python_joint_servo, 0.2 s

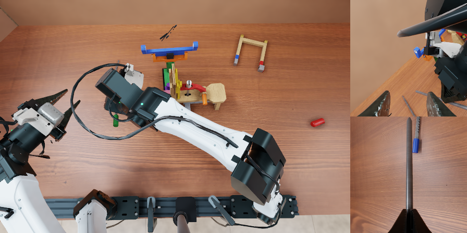R joints 56 119 103 -34 3 66, 317 205 171, 39 49 -78, -8 -82 -56, 6. L joints 43 57 51 -39 74 71, 264 278 314, 81 -56 -19, -58 -68 -44, 35. Camera 62 30 787, 31 0 -95, -1 -100 0
right.servo_j([0.981, 2.071, 1.789, -0.602, 0.048, 1.159])
right.gripper.move(0.006)
left.servo_j([0.750, 0.989, 0.897, -0.689, 1.294, 1.234])
left.gripper.move(0.035)

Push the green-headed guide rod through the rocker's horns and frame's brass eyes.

right.servo_j([0.938, 2.063, 1.945, -0.719, 0.017, 1.381])
right.gripper.move(0.000)
left.servo_j([0.608, 1.064, 1.076, -0.885, 1.233, 1.515])
left.gripper.move(0.036)
